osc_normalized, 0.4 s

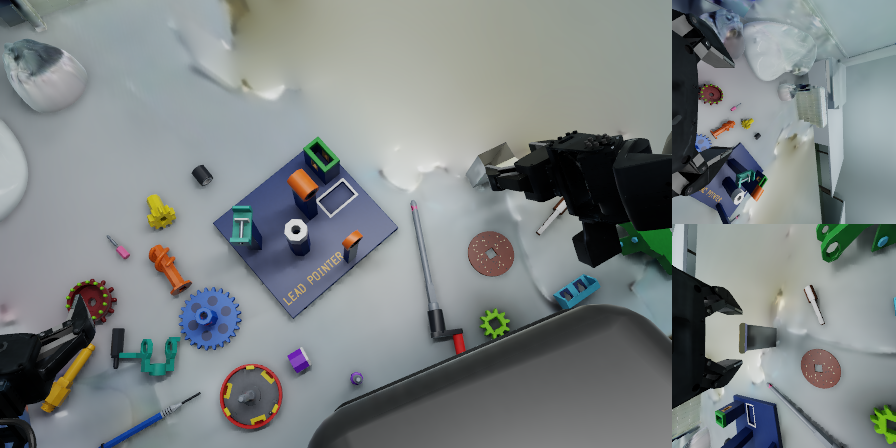R 345 -315 122, 49 6 -87, -12 99 0, 73. L 355 332 284, 79 -21 -58, -27 -96 -1, 107. Camera 164 42 907, 23 -9 -97, -36 -93 0

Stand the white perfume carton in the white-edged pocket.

[0.020, 0.009, -0.038, -0.002, 0.002, -0.015, -0.38, 0.000, 0.000, 0.000, 0.000, 0.000, 0.000, -1.00]
